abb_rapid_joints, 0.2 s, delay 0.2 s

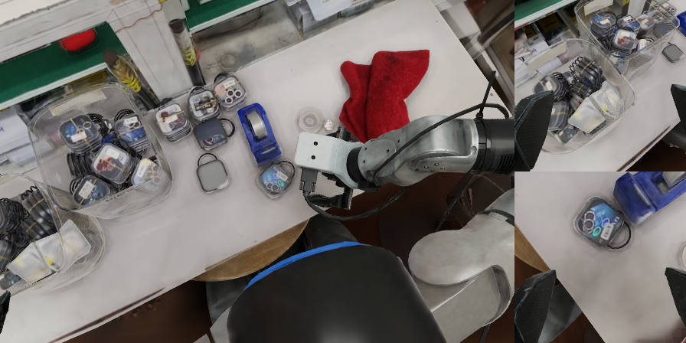R joints -46 -79 50 -47 88 53 -12, 184 -96 84, 23 42 -88, 85 -52 -3, 80. L joints 56 71 89 -3 -47 41 -82, 166 349 254, 69 -41 -59, -50 -87 2, 82. Camera 101 30 719, 18 -7 -98, -34 -94 0
T_ROB_R: MoveAbsJ [-45.6,-78.7,50.2,-46.7,88.0,52.6,-12.1], vmax, fine, tool0;
T_ROB_R: g_MoveTo 80.2;
T_ROB_L: MoveAbsJ [55.7,70.5,88.6,-3.4,-46.7,41.3,-81.7], vmax, fine, tool0;
T_ROB_L: g_MoveTo 82.2;

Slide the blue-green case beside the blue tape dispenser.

T_ROB_R: MoveAbsJ [-44.6,-81.3,49.3,-46.9,85.4,51.2,-8.8], vmax, fine, tool0;
T_ROB_R: g_MoveTo 81.3;
